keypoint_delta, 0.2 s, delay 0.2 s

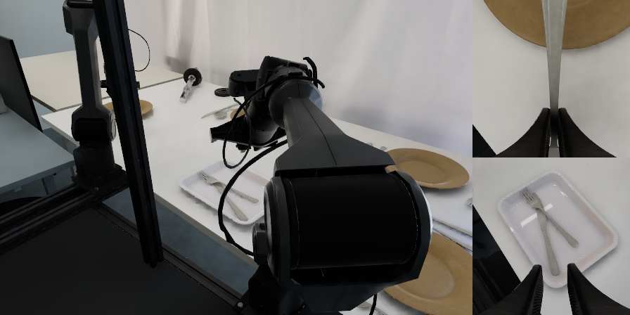R 25 288 561, -15 75 65, 97 -1 23, 20. L -430 403 1115, -11 99 12, 96 8 25, 6. Camera 510, 0 49 87, 100 0 0

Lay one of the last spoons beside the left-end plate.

R500500500500500500500500500 L438525531488498503504500495
